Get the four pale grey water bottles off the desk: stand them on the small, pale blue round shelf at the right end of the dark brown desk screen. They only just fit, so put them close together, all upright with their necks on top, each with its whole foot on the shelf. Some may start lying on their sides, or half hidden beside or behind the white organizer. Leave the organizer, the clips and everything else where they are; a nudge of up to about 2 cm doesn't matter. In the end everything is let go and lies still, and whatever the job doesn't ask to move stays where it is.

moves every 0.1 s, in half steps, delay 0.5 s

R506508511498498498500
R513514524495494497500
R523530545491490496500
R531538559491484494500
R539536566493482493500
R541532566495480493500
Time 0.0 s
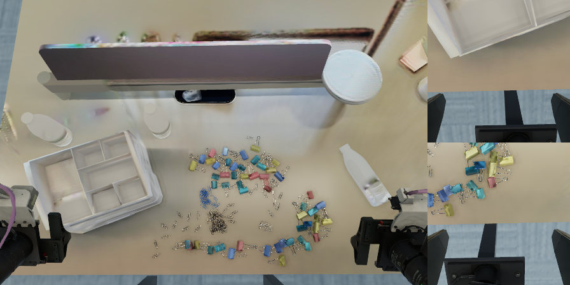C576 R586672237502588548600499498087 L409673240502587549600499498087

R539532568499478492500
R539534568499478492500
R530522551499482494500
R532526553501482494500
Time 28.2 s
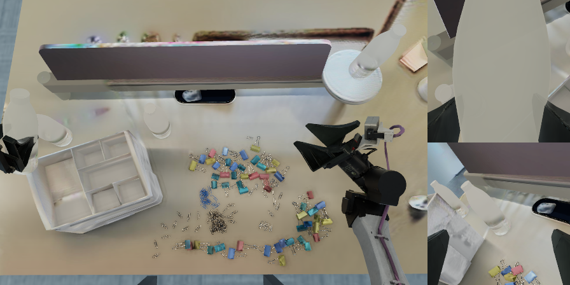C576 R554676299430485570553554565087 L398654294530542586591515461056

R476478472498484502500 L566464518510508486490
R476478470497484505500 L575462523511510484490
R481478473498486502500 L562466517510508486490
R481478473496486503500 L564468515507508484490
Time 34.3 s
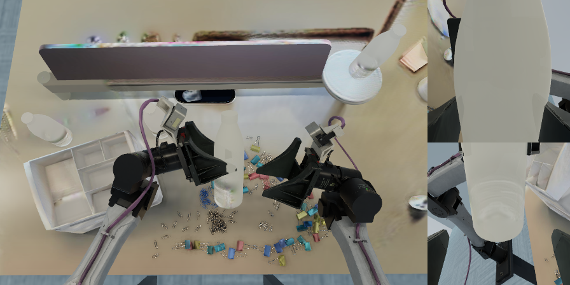C576 R525662268403485517500577563087 L510653278596483520500424435056

hold
R488498502
R478496502502498500500
R453488501508496499500
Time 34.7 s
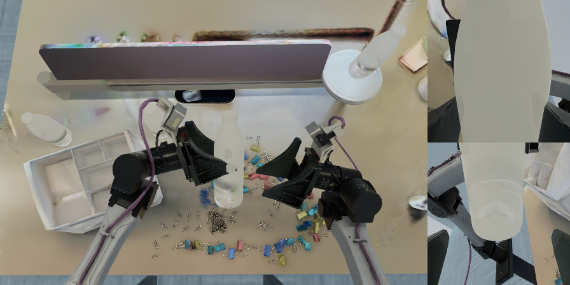C576 R525662268403485517500577563087 L510652278596482520499424435056

R442482503514498497500
R444482504518502499500
R454482506522504500500
R465480511523508502500
R469482510519508503500
R474488511514508501500
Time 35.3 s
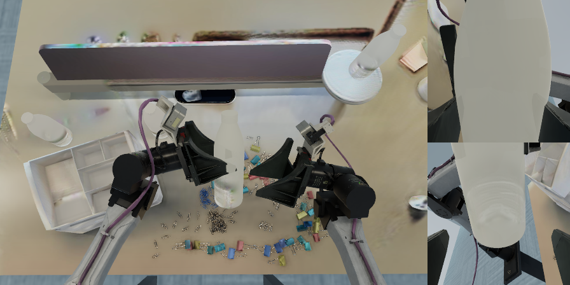C576 R519662268402488515498581558087 L510652277596482520499424435056

R478488510513506502500
R481488510511506502500
R483490509511506502500
R484496511506506501500
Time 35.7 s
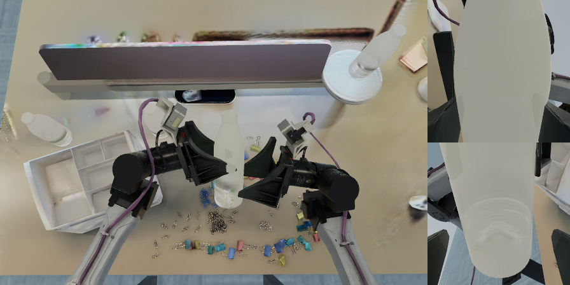C576 R511661268401488512498579561087 L510652278596482520499424435056

R484496511506504501500
R488496510508504500500
R492498510506504501500
R496504513504506501500
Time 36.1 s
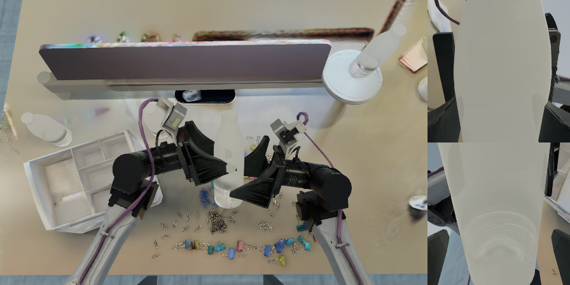C576 R507660268402488513498578563087 L510652278596482520499424435056

R498504513504504501500
R500504510504504501500
R500504510
R500506508
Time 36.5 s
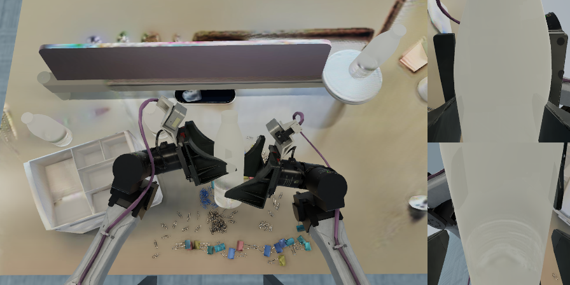C576 R505659268402487513498577564087 L510652278596482520499424435056

R500506508
R499506506
R499508506
R499508504
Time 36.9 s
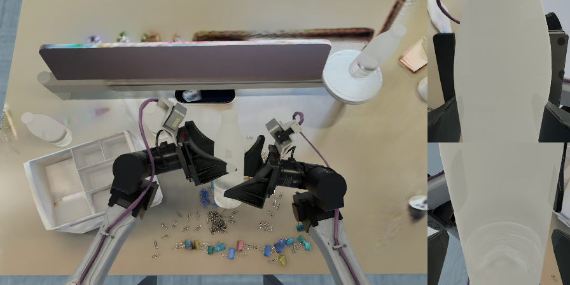C576 R504659268402487513499577564087 L510652278596482520499424435056

R499508504
R499508504
R499508504
R500504502
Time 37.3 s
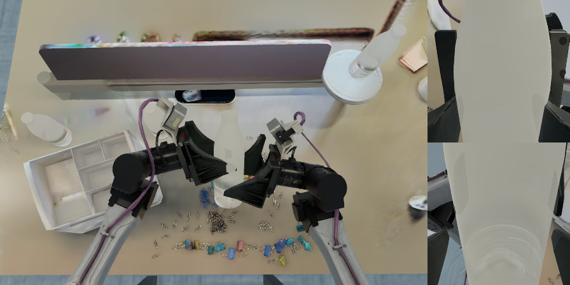C576 R504659268402486514499575566087 L510652278596482520500424435056

hold
hold
hold
R500498500500500500460
R500500500500500500460
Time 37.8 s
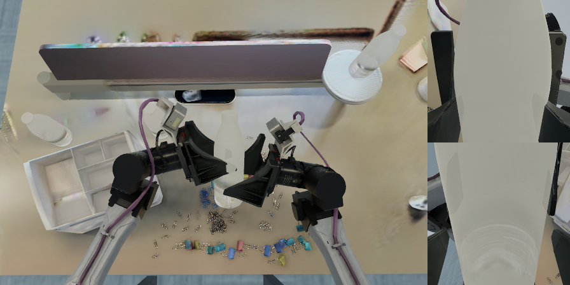C576 R504660269402487514499576565087 L510652278596482520500424435056

R500498500500500500471
R500500500500500500482
R500498500500500500482
R500500500500500500482
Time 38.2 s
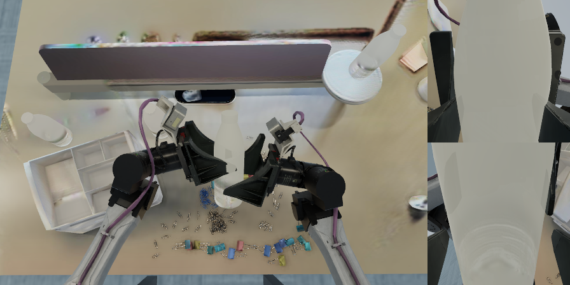C576 R504660269402487514499576565078 L510652278596482520500424435056

hold
hold
hold
hold
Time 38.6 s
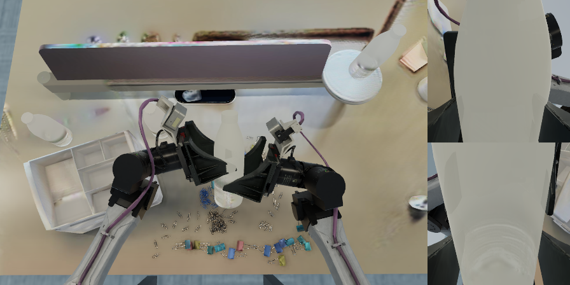C576 R504660269402487514499576565059 L510652278596482520500424435056

L500502500500500500533
L500502498500500500533
L500504498500500500524
R501488494 L500514500
R502482491 L500514498
R502484491 L500514498
R503484493 L500514498
R502484491 L487518496
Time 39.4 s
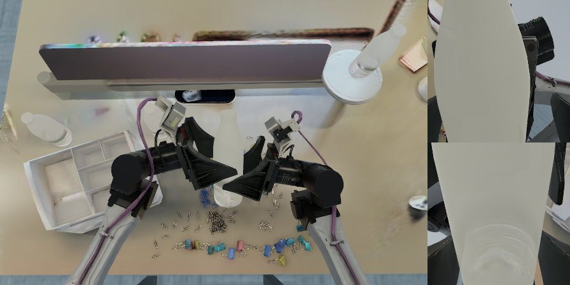C576 R504661270402487514499577564059 L510651278596481520499425434086

R503484493 L475516495
R503484493 L451512487
R503484493 L423504480
R501484494 L423494478
R501486494 L422496484502502502500
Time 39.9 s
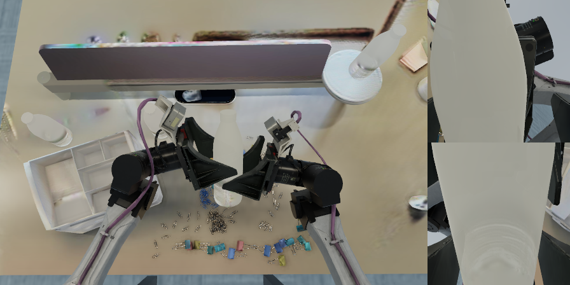C576 R504662270402488514500577564059 L510651278596481520499425434087

R501492496 L423504490503502506500
L428510495501502506500
R508506509500504500490 L426508508505500507500
R513508516502508498490 L427504514508498509500
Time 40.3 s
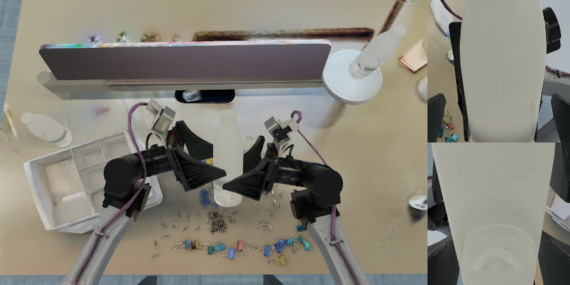C576 R504662270402487514499577564059 L502655278596481522500424435087

R518510519504510497490 L430502517510496508500
R534514532507518497490 L425502522512494510500
R555518547512526498490 L423502524514494512500
R564522551511530496490 L426500526516494511500
